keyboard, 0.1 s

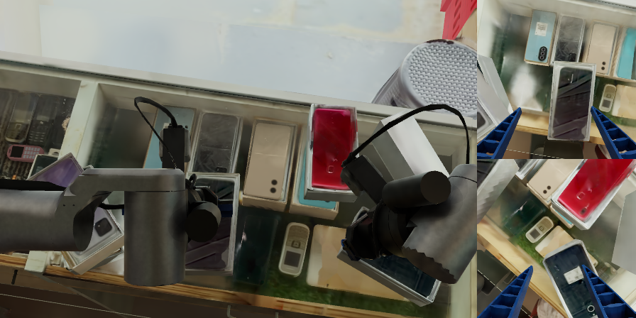R 200 834 216, -16 96 22, 81 0 58, 68. L -87 819 253, 0 92 39, 100 -1 4, 97. Camera 958, 0 93 38, 100 0 0

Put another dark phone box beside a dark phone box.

R> d8 f4 s2 i1 q4 j1 z33 L> a13 q2 x1
